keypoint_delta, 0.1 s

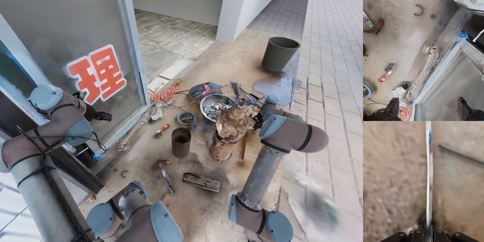R 631 954 776, 0 100 0, -4 0 -100, 11. L -381 562 496, 2 87 49, -100 1 3, 87. Camera 981, 2 75 66, 100 -3 0

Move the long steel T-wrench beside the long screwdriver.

R500510500499501489500501511
